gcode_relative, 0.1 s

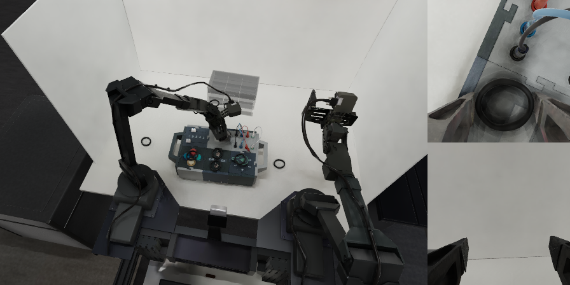R 293 -284 373, 100 4 -3, 4 -100 -6, 67. L 295 27 102, 17 -40 -90, -92 -40 0, 48. Camera -340 -30 976, 55 9 -83, 16 -99 0

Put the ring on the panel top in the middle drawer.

T2 G91 G1 X3.5 Y-1.7 Z14.3 A-0.4 B-0.6 C0.2 S23.5
